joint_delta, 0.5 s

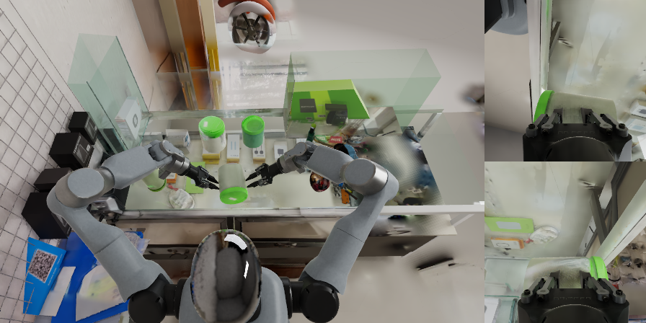R joints -129 -61 58 83 -90 -20 52, 496 -45 60, -10 79 -61, -99 -12 2, 31. L joints 116 54 -51 -94 87 -4 -48, 477 89 78, -3 -63 -77, 98 15 -16, 30. Camera -126 -41 1196, 54 2 -84, -1 -100 -2

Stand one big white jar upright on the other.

R534505512520518518514499 L470499489498484484478499
